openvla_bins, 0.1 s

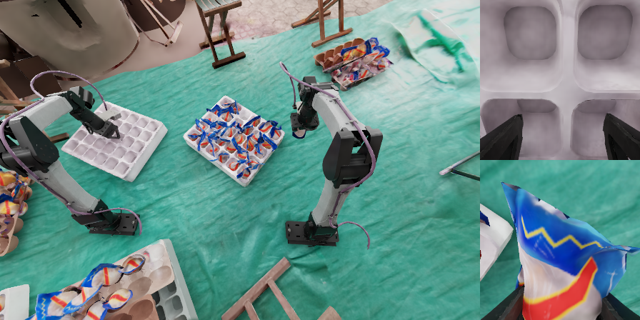R 264 -135 776, 10 30 95, 99 -8 -8, 44. L -614 -122 846, 2 36 93, 92 36 -16, 58. Camera 788, -2 -38 -92

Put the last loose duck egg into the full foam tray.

111 121 128 139 127 124 110 128 129 128 127 128 128 166
